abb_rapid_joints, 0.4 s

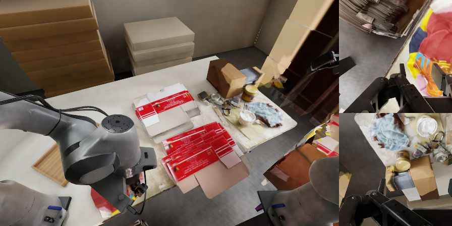R joints -4 -63 -8 -160 -4 126 -10, 347 -532 399, 47 1 -88, -2 100 0, 87. L joints -37 -9 -43 -160 -26 146 -24, 60 128 91, -14 6 -99, 56 83 -3, 43. Camera -119 -8 720, 66 -1 -75, -1 -100 0
T_ROB_R: MoveAbsJ [-3.7,-63.2,-7.8,-160.3,-3.7,125.7,-9.5], vmax, fine, tool0;
T_ROB_R: g_MoveTo 87.0;
T_ROB_L: MoveAbsJ [-36.6,-9.2,-43.2,-159.6,-25.8,145.8,-24.3], vmax, fine, tool0;
T_ROB_L: g_MoveTo 42.7;

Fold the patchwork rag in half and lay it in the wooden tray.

T_ROB_L: MoveAbsJ [-34.2,4.6,-43.0,-158.3,-12.2,155.8,-33.2], vmax, fine, tool0;
T_ROB_L: g_MoveTo 42.5;
